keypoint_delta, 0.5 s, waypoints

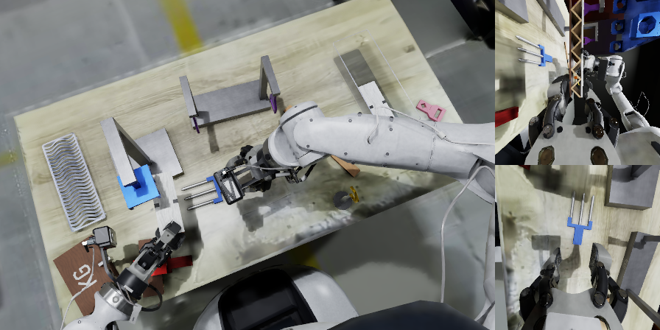R -17 823 194, -53 84 -14, -46 -14 88, 54. L -150 759 73, 57 13 81, 16 -99 5, 20. Camera 908, 0 96 26, 100 0 0

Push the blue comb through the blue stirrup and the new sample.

R500516512490491493505505491 L491489511478502512488463514
